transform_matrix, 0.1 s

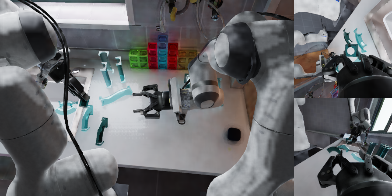R 374 138 305, -14 99 -1, 98 14 17, 67. L 374 340 316, -43 -67 -61, 31 52 -79, 48. Camera -106 -12 1117, 53 11 -84, 10 -99 -6
right matrix: -0.171 0.975 -0.140 0.374 -0.017 0.139 0.990 0.138 0.985 0.172 -0.007 0.305; gripper: 0.067
left matrix: -0.846 0.314 -0.431 0.374 0.533 0.522 -0.666 0.340 0.016 -0.793 -0.609 0.316; gripper: 0.048

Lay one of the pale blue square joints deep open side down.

right matrix: -0.116 0.984 -0.133 0.369 -0.010 0.133 0.991 0.138 0.993 0.117 -0.005 0.308
left matrix: -0.896 0.179 -0.407 0.370 0.444 0.422 -0.790 0.295 0.031 -0.889 -0.458 0.318; gripper: 0.009
